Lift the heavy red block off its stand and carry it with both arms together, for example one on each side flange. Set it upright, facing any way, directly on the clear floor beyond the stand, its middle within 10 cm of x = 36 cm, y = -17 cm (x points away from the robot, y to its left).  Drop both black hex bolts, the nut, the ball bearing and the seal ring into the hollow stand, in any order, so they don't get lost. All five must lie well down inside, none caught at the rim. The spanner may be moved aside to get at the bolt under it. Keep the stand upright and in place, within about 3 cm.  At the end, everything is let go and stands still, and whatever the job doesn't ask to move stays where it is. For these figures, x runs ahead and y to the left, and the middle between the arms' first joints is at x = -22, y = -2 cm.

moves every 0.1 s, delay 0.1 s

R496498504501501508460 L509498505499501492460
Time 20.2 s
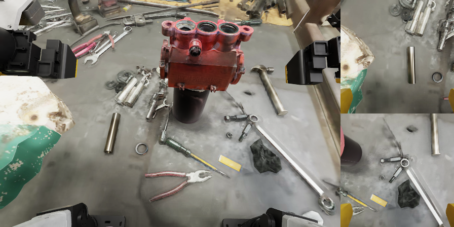C558 R576563309500590544600500500094 L440564312503588548600499495095

R492496508501501516460 L518496510497502484460
R488493511502502523472 L526493516498503477471
R485486514505502527489 L530489519500503473489
R483481515508502528495 L532486517501502471495
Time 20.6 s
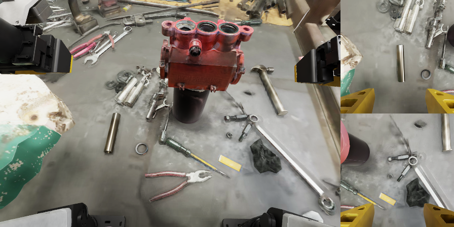C558 R576565310488590541599514497047 L445565315516589542599486493047

R481479515508501529500 L533485517501502470500
R481479515508501530500 L534485517500503470500
R481479515507501530500 L533484517500503469500
R481478515508502530500 L533484517499503469500
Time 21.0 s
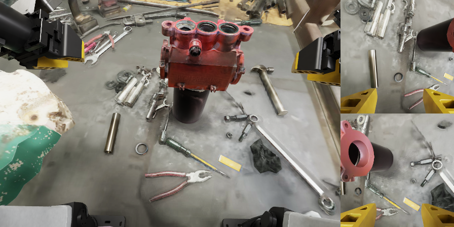C558 R572564314466583545591540494044 L454563320540583539591460492045

R481477515507502530500 L533483516499502469500
R482477515507502530500 L533482516498502469500
R483480515506502531500 L533481516498503469500
R484483515506502531500 L534480518498503469500
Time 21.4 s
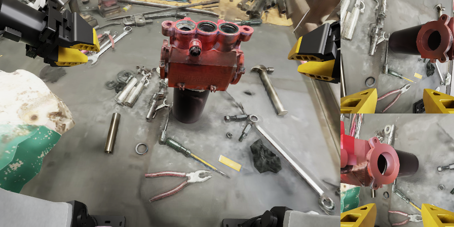C558 R568560318447569550577564494044 L462561325562571534577436494045

R484484513505502532500 L534479518498503469500
R484483512504501532500 L535478516498504468500
R484481510503501532500 L534480515497504467500
R484480509503501532500 L534483513495504467500
